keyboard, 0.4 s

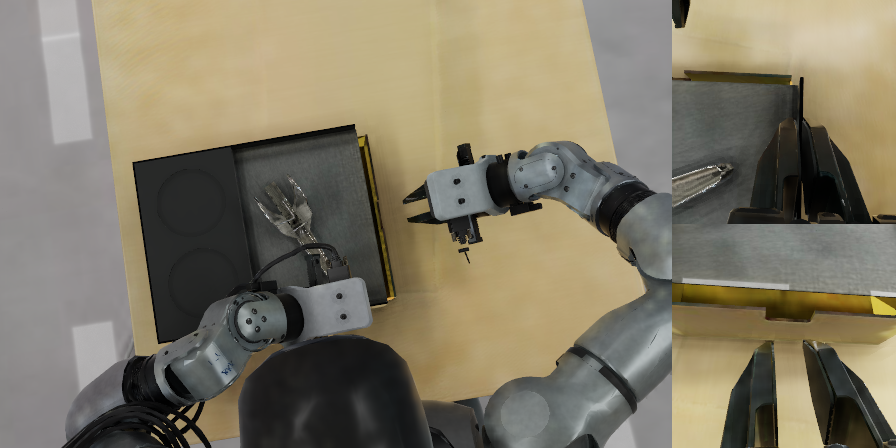R 89 895 157, -77 63 -12, -21 -7 97, 15. L 25 890 45, 70 70 13, 17 1 -98, 2. Camera 968, 0 99 15, 100 0 0

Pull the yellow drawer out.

R> f1 s2 k1 L> x2
